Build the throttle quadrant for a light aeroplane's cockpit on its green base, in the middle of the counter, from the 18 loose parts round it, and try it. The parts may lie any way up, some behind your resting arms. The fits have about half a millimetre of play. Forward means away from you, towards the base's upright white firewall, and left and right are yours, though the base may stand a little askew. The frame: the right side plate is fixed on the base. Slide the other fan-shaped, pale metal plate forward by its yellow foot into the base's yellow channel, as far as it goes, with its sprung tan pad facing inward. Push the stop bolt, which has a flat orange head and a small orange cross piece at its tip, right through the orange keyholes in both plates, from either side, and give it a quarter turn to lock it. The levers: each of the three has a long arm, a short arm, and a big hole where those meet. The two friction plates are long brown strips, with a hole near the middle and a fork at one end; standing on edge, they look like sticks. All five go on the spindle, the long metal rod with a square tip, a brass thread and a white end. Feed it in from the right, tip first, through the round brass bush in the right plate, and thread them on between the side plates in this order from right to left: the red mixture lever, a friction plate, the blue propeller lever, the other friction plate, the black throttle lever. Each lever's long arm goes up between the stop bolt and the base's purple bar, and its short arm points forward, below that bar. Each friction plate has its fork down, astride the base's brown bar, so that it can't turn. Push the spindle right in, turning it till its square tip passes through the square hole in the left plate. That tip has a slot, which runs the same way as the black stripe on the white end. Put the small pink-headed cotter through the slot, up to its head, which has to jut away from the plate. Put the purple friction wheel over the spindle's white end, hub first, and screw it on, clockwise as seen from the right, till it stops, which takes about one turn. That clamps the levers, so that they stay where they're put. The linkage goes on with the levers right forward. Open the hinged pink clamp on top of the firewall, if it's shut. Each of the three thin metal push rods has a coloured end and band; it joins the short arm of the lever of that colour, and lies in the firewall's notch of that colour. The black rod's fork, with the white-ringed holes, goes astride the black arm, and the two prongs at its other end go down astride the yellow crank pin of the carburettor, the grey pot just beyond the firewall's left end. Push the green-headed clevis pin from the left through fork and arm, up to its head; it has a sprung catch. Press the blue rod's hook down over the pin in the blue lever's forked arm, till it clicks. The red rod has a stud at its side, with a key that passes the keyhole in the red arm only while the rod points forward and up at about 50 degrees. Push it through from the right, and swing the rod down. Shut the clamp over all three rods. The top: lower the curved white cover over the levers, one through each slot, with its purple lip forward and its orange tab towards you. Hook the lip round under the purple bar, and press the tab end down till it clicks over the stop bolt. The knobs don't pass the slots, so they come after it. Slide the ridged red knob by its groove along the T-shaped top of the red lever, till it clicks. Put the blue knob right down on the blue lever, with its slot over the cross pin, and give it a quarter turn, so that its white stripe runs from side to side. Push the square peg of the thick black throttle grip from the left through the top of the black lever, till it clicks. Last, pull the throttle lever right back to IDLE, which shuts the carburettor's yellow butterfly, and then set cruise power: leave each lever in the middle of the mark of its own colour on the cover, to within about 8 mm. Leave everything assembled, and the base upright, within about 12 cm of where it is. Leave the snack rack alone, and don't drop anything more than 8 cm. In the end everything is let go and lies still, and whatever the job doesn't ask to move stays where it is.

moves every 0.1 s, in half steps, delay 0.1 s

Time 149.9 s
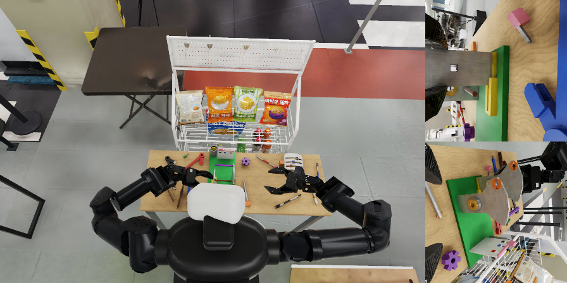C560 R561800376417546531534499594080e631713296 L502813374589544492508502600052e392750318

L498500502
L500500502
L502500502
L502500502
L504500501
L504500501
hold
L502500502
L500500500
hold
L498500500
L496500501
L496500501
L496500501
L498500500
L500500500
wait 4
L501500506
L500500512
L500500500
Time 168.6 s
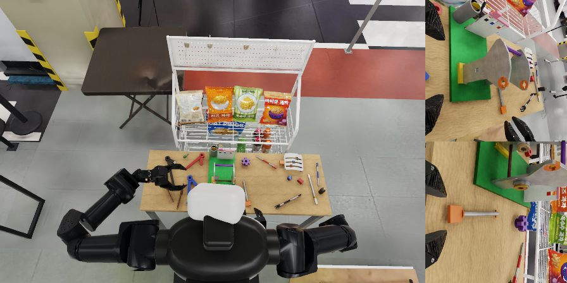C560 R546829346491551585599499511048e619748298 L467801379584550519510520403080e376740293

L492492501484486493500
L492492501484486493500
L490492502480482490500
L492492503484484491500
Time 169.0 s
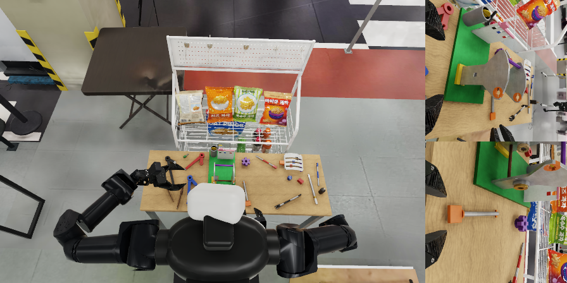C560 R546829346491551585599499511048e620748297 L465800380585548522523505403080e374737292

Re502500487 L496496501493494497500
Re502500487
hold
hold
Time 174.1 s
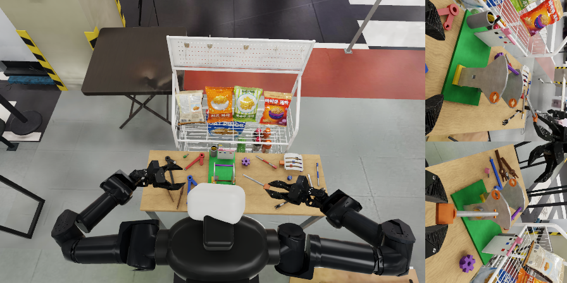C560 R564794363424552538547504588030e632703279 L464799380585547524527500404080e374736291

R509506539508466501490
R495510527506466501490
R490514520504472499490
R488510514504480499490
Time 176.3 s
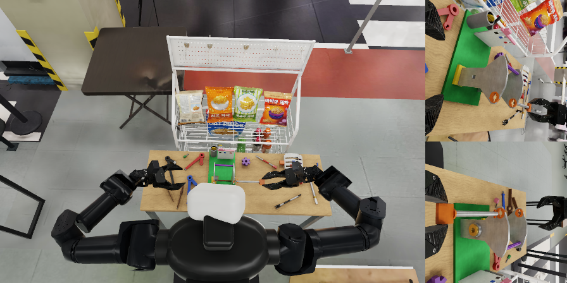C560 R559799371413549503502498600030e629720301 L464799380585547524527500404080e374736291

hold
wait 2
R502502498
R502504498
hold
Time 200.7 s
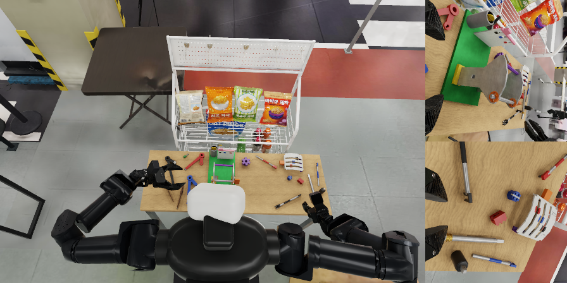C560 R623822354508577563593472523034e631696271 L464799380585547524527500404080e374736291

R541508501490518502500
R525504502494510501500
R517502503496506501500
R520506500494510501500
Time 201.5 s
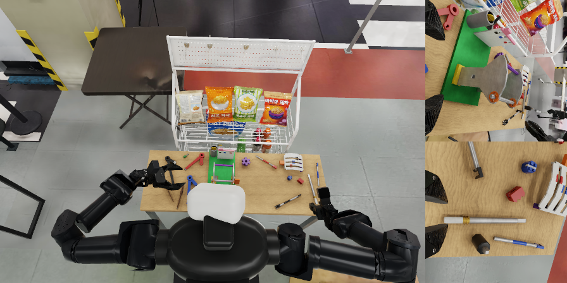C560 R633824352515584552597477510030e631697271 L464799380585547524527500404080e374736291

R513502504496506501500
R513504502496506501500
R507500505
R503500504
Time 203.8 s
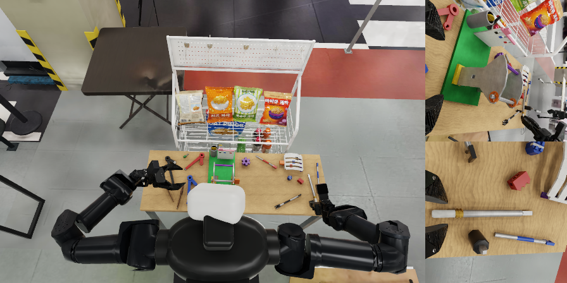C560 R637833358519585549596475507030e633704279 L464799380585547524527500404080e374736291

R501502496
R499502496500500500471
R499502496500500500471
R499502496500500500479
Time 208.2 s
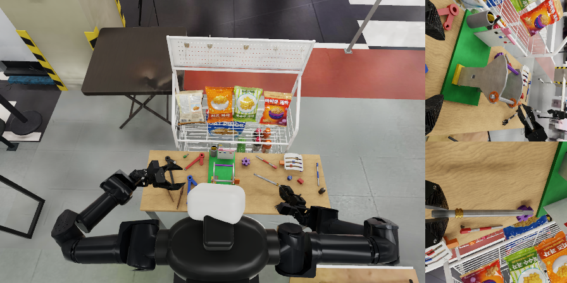C560 R587820374473551582533425558011e633712285 L464799380585547524527500404080e374736291

R448488528516470489490
R458488526513476492490
R466488525511482494490
R479488520508488497490
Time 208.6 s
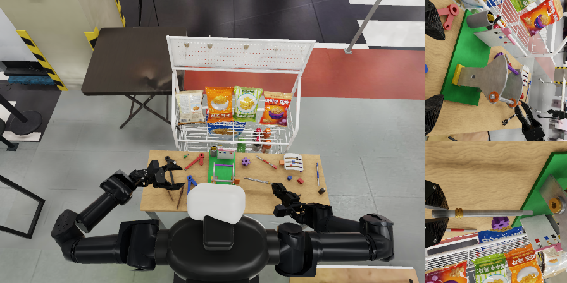C560 R578819377461546580516418555011e632715288 L464799380585547524527500404080e374736291

R483490517508490497490
R481488518509490496490
R479488518508490499490
R485488519508492497490
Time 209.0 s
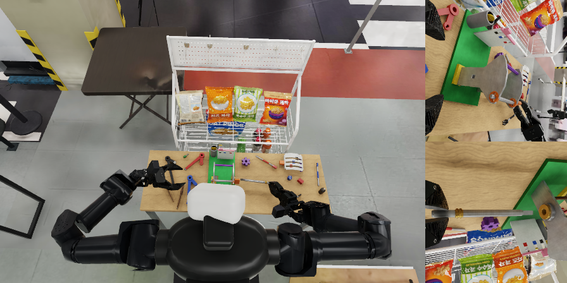C560 R574819378456545578509416553011e632717290 L464799380585547524527500404080e374736291

R485490517506492497490
R483490515506490499490
R483488517508490499490
R491490516506494497490
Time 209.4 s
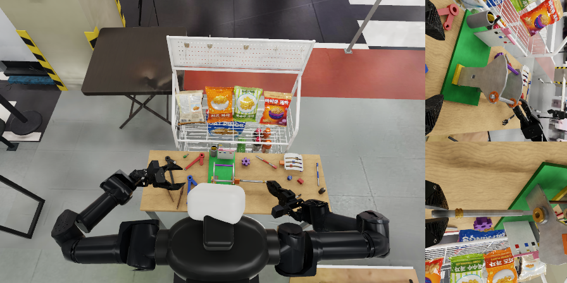C560 R571819379452544576504414551011e632718291 L464799380585547524527500404080e374736291

R494490513
R496488513
R494488511
R496488511
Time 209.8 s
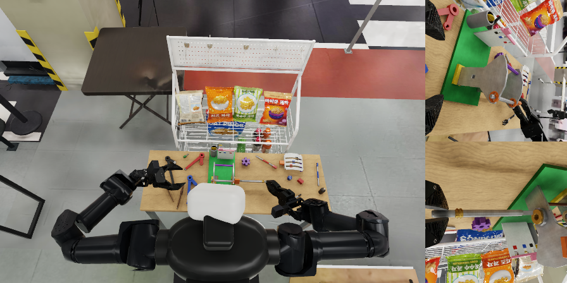C560 R571819380452544576502414551011e631718291 L464799380585547524527500404080e374736291

R496490511
R496490511
R496490511
R496490511
R496490511
R497492507
R499496504
hold
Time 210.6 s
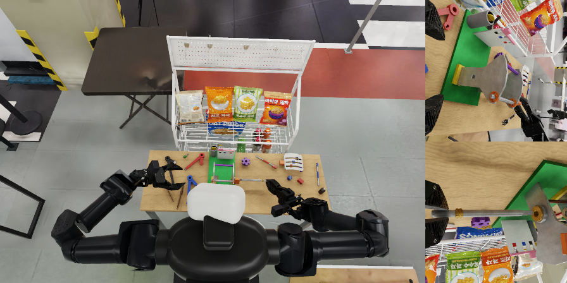C560 R570818381451543576502413550011e631718291 L464799380585547524527500404080e374736291

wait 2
R494496499500502500490
R489496496
R487496494500502500490
R497500496
R499502496
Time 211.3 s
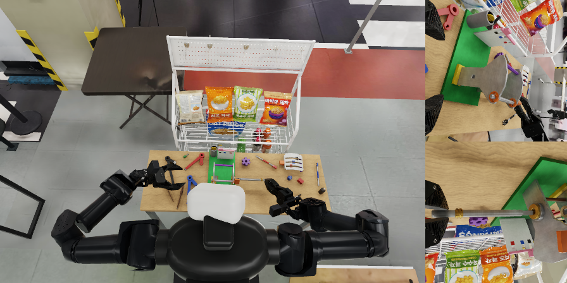C560 R568817381452542577502413549011e631718291 L464799380585547524527500404080e374736291

R501502496
R501502496
R501502496
R504502497
R504502497
hold
R502504500
R502506502
hold
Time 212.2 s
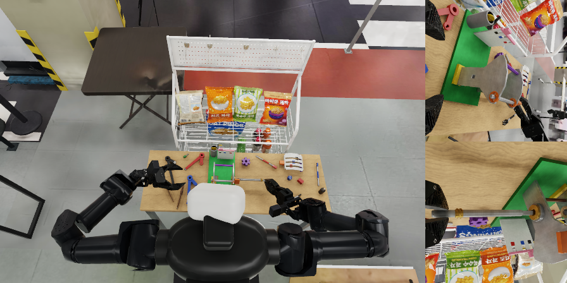C560 R569818381453543577502413549011e631718291 L464799380585547524527500404080e374736291

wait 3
R498498498
R500496498
hold
hold
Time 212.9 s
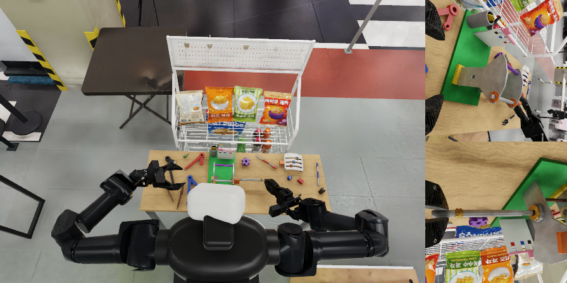C560 R568818381453543577503413549011e631718292 L464799380585547524527500404080e374736291

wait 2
R494500499
R488500500
R486500501
R484500499
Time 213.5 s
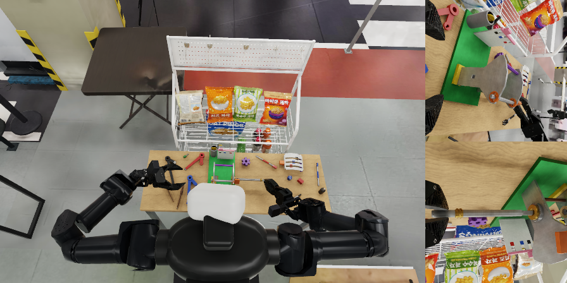C560 R567817381453543577502413549011e631719292 L464799380585547524527500404080e374736291

R484502499
R482502499
R482500499
R482500499
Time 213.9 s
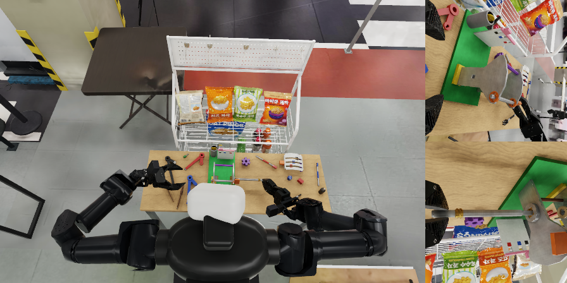C560 R565817381453543577502413549011e631719292 L464799380585547524527500404080e374736291

R482500499
R482500499
R482500499
R484500499
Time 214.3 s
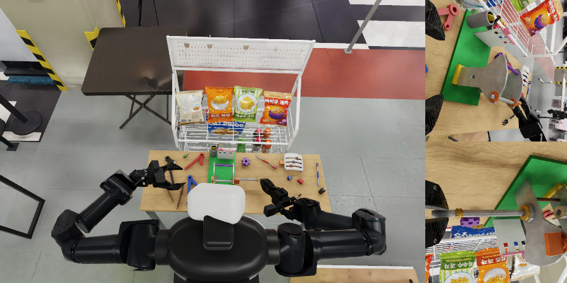C560 R562817381453543577502413549011e631720293 L464799380585547524527500404080e374736291

R484500499
R482500499
R484500499
R484500499
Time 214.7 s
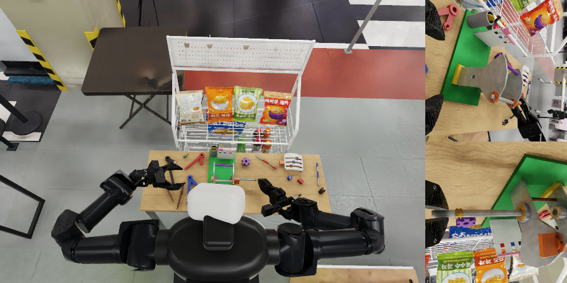C560 R560817381453543577502413549011e631721294 L464799380585547524527500404080e374736291

R482500499
R482500499
R484500499
R482500499
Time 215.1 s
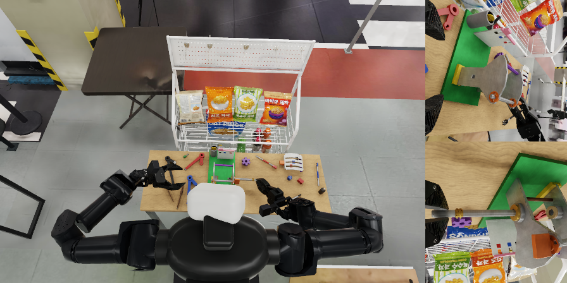C560 R557817381453543577502413549011e630722295 L464799380585547524527500404080e374736291

R484500499
R484500499
R484500499
R484500499
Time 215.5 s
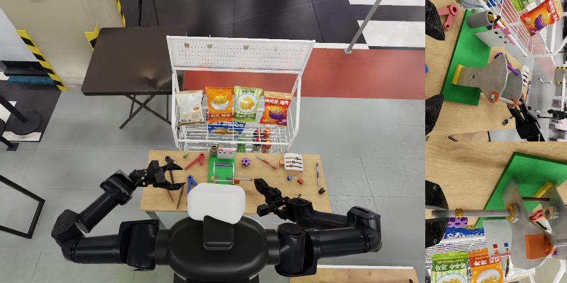C560 R554817381453543577502413549011e630724296 L464799380585547524527500404080e374736291

R484500499
R482500499
R484500499
R490500500
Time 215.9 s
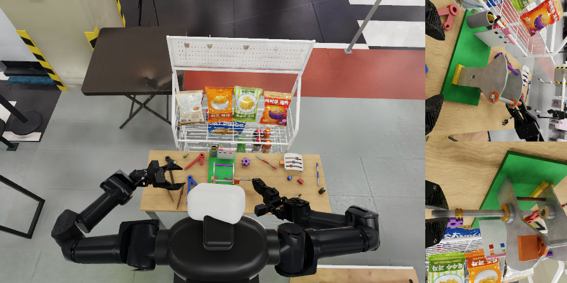C560 R551817382453543577502413549011e629725297 L464799380585547524527500404080e374736291

R494500499
R496500499
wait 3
L498514513492494514494
L497528527485488527494
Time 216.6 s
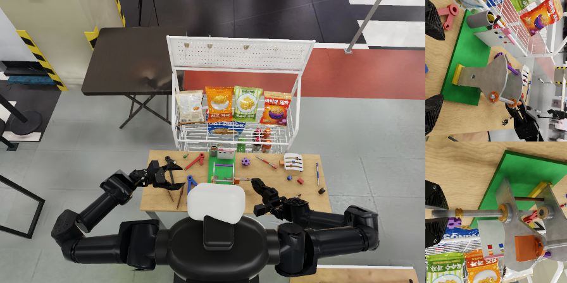C560 R551818381453543577502413549011e629725297 L463802381582552524529498404079e374736293

L502520534485486529488
L502520534485486529491
L502520532485488529487
L502520534487488529491
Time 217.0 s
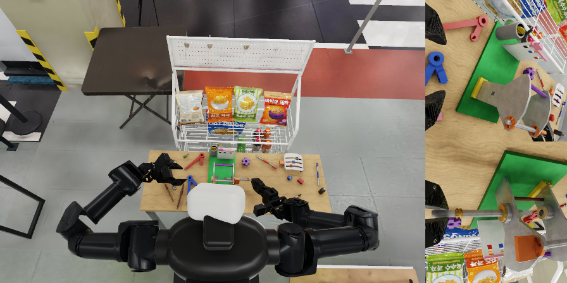C560 R551818381453543577502413549011e629725297 L462807386567570524539494408069e377739299

L501520536487488529488
L500522535485488529491
L499524537485486529488
L501524536485486529491
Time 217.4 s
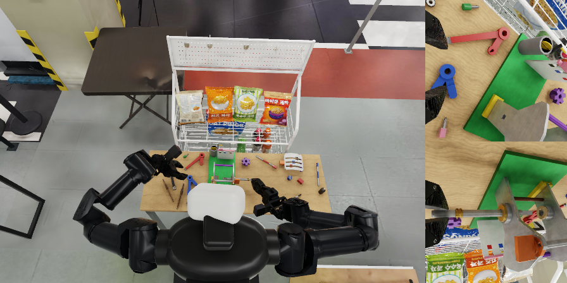C560 R551818381453543577502413550011e629725297 L461813392547586520550493414056e387746314

L499524537483488532487
L499524537483488532491
L498522533485488529487
L499520527488490523491
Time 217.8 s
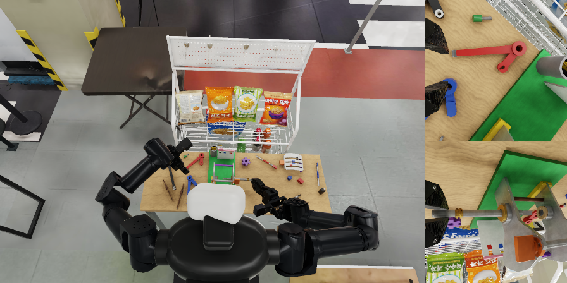C560 R551818381453543577502413550011e629725297 L460819399525596513559495420043e401747332

L492512524489490518494
L494508511494494511500
L496506509496496511492
L496510509494496511493
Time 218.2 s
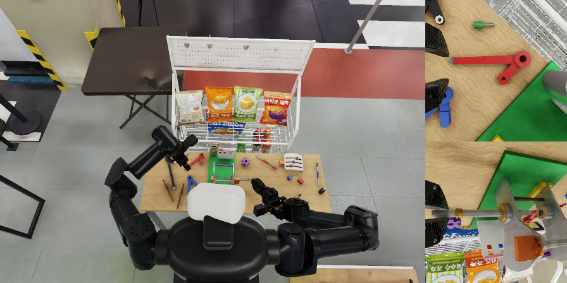C560 R551818381453543577502413550011e629725297 L459822403513599508564497424036e410738343

L500508510494496509495
L496510511494496511500
L496510511494496511500
L498508511494496511500
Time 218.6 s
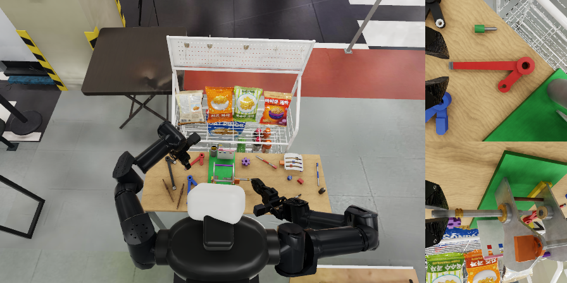C560 R551818381453543577502413550011e629725297 L459824405506600504567499426031e416735348

L497504507497496507500
hold
hold
hold
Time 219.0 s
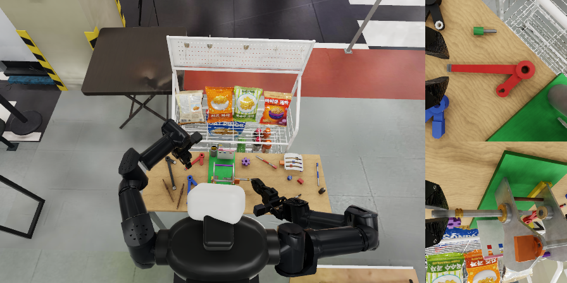C560 R550818381453543577502413550011e629725297 L459825406502600502568500427031e421733350

hold
L498514500
L500524502
L500528498
L502524498e499490504
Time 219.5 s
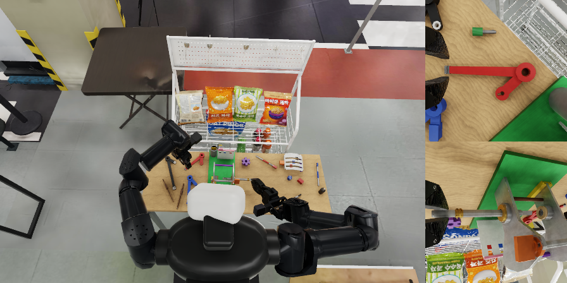C560 R550818381453543577502413550011e629725297 L459827406502600502568500427031e421733350

L502520498e497484505
L494514501
L496514503
L500508500
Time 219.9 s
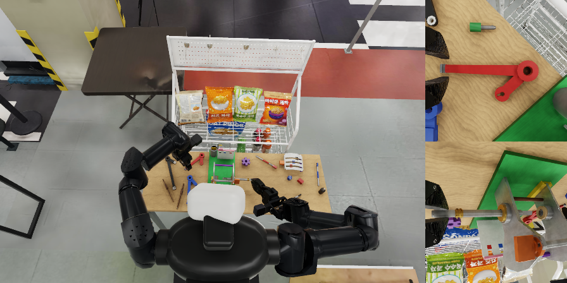C560 R550818381453543577502413550011e629725297 L459831406502600502568500427031e422732351

L502510498
L502514498e499488504
L502512498e499486504
L494502503
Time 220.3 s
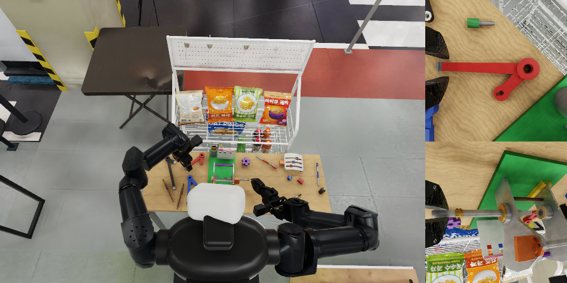C560 R550818381453543577502413550011e629725297 L459833406502600501568500427031e422731351

L500500502502500498470
L502500500502500498470
L502500500500500500479
L504502499498502500487
